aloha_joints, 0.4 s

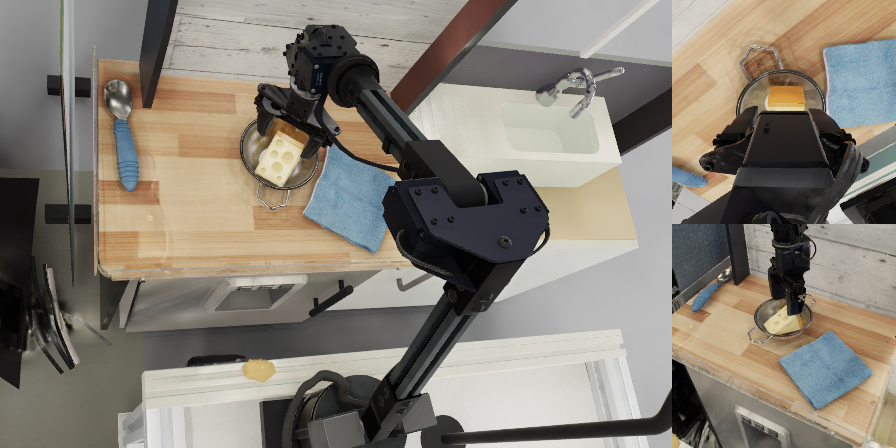R joints 7 20 12 -2 64 40, 322 34 58, -12 -5 -99, -55 -83 11, 50. Camera -5 249 700, 31 -36 -88, -11 -93 34
[0.127, 0.345, 0.212, -0.038, 1.125, 0.698, 0.89]

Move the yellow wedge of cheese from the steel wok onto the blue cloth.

[0.123, 0.381, 0.244, -0.030, 1.077, 0.701, 0.89]
